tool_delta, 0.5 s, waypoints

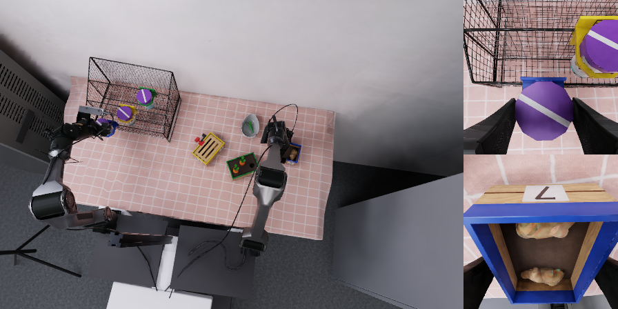R 248 1174 378, 34 93 -11, 30 0 95, 99. L -524 1039 442, 10 86 50, 98 0 -19, 59. Camera 1212, 1 96 29, 100 -1 0

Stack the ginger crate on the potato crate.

R500500500500500500501 L486502526499497501459
